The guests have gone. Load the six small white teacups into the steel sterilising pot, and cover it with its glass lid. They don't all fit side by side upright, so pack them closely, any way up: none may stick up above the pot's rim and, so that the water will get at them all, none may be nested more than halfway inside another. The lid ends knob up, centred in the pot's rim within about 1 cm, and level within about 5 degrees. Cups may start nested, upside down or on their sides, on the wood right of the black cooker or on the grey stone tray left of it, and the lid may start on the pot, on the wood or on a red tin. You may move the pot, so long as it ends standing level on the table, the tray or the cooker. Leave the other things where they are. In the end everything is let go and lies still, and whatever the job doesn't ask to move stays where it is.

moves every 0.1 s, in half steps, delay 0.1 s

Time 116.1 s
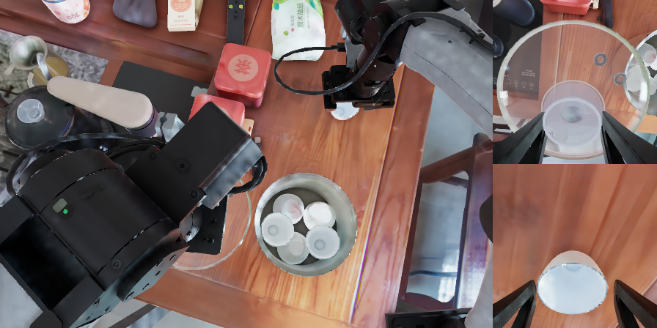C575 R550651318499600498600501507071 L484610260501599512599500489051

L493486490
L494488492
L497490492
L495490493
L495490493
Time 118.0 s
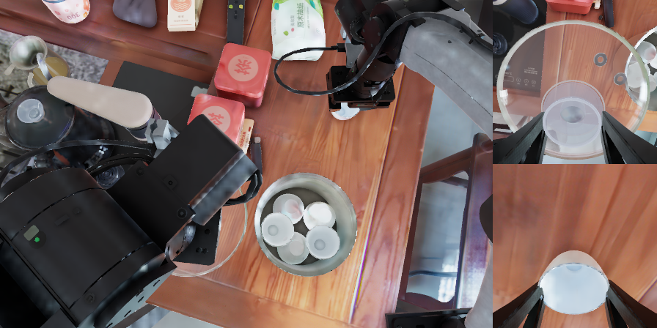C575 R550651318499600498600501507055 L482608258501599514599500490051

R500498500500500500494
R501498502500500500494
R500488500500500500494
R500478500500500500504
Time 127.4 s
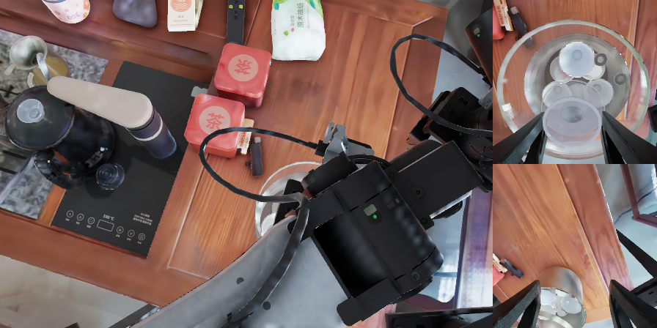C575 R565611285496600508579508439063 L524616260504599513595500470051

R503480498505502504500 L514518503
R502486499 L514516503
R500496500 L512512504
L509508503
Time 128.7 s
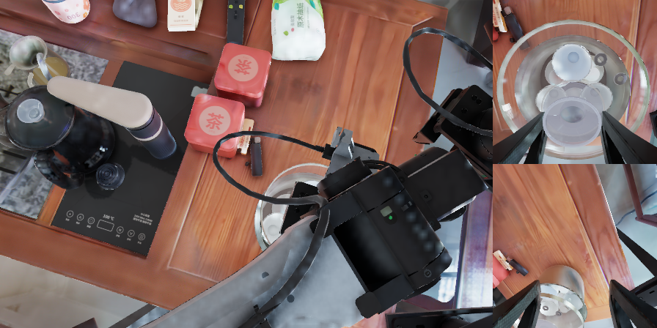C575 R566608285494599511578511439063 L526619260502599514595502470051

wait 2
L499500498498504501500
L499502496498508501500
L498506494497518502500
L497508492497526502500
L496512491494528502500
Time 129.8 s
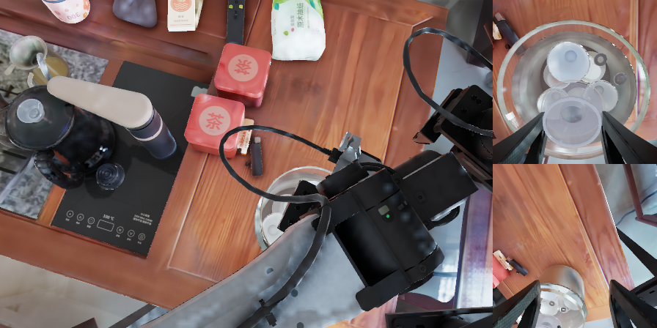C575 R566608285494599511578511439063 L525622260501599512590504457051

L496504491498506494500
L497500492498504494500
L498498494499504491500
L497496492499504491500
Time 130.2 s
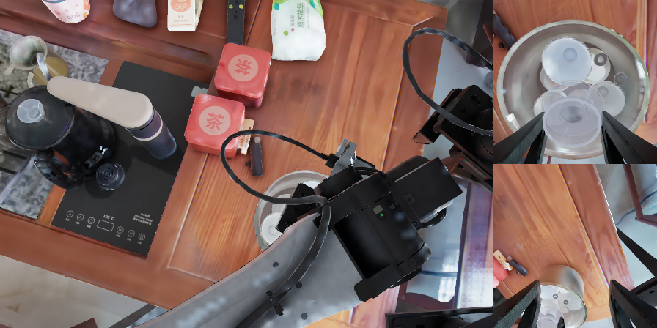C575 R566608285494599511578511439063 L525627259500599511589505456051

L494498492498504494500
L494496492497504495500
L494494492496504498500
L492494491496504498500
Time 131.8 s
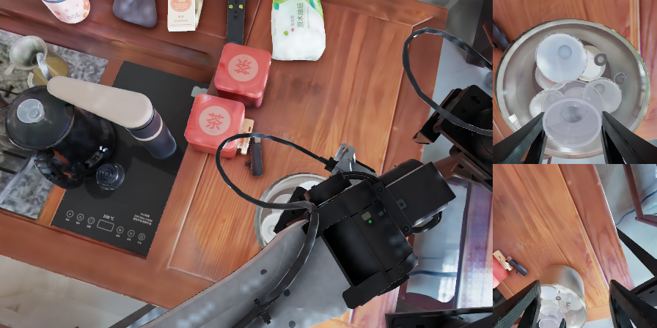C575 R566608285494599511578511439063 L525627258503599510588502453051

L499498503
L499498503
L499498503
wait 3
L501488502500500500521
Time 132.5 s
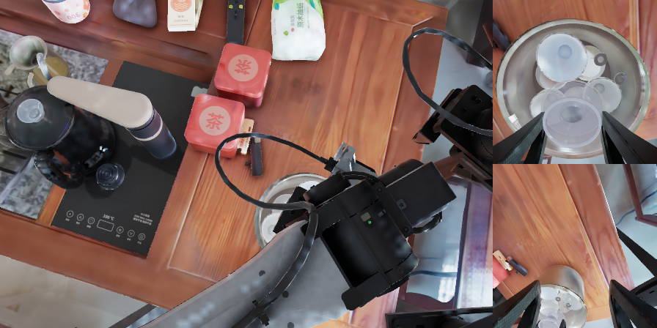C575 R566608285494599511578511439063 L525626258504599510588502453051

L501476502500500500521
L501450502502500496514
L501432502504500495500
L496426498504500492500
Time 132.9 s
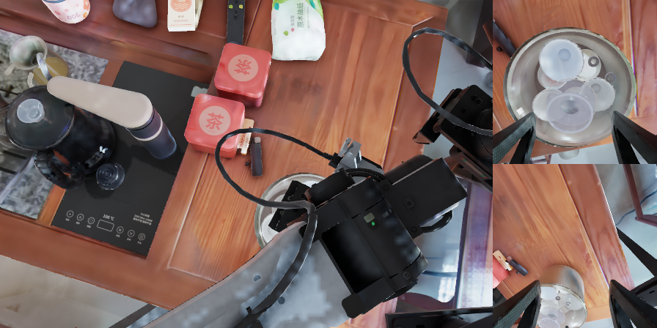C575 R566608285494599511578511439063 L526621259506599512588500453071

L493426497504500492500
L491454494
L493482497
L496506498496500505500
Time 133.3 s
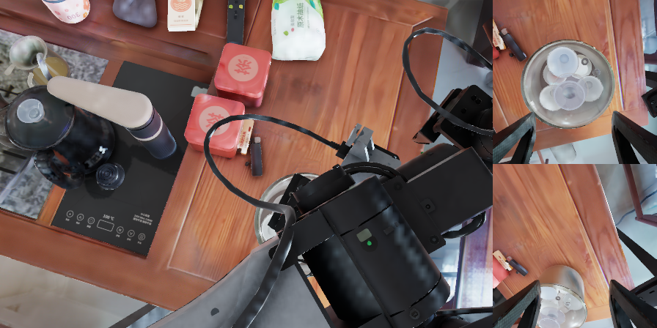C575 R566608285494599511578511439063 L526609259513598516588496453071

L499516498496500508500
L500514500496500505500
L503514501
L504518502
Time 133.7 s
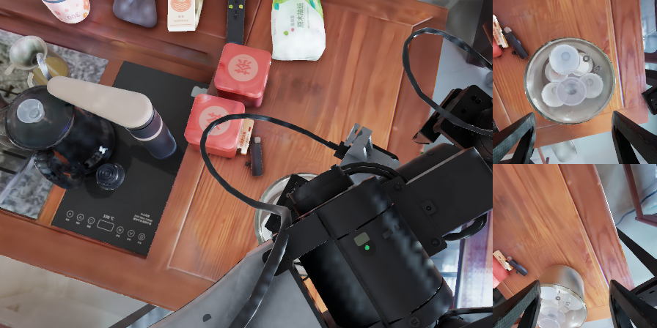C575 R566608285494599511578511439063 L525608258512598515588497453071

L504518502
L504516502
L504514502
L503508501
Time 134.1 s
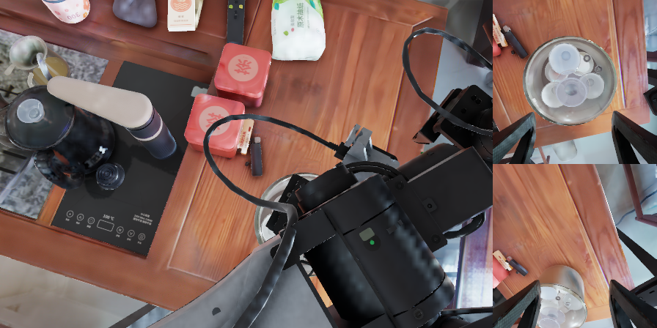C575 R566608285494599511578511439063 L525610258510598514588498453071

hold
hold
hold
hold
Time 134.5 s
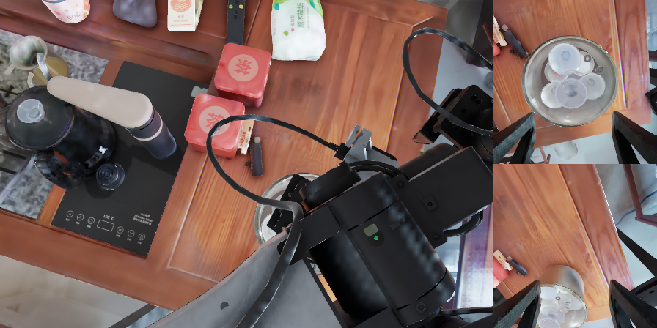C575 R566608285494599511578511439063 L525610258510599514588498453071

hold
hold
hold
hold
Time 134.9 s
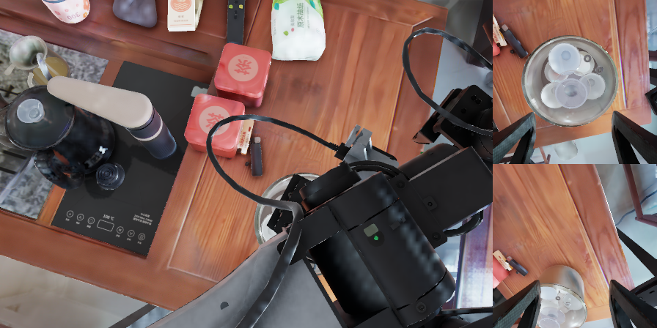C575 R566608285494599511578511439063 L525610258510599514588498453071

hold
hold
hold
hold
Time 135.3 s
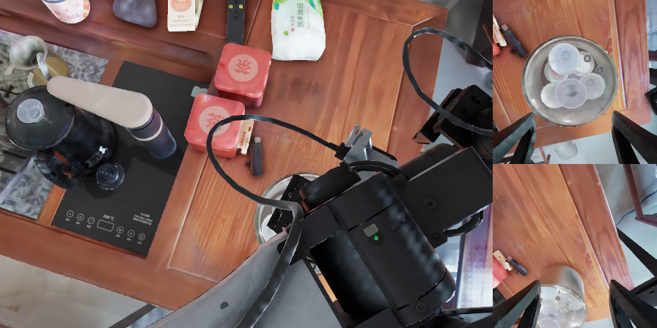C575 R566608285494599511578511439063 L525610258510599514588498453071

hold
hold
hold
hold
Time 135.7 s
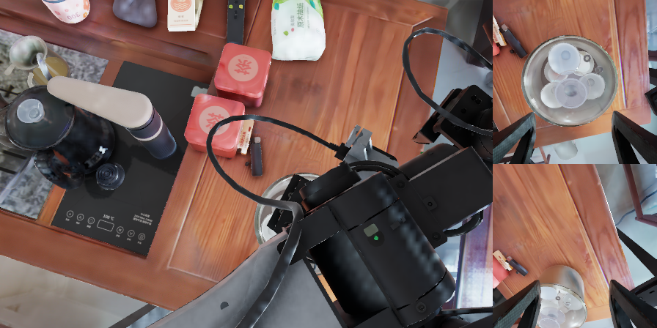C575 R566608285494599511578511439063 L525610258510599514588498453071

done
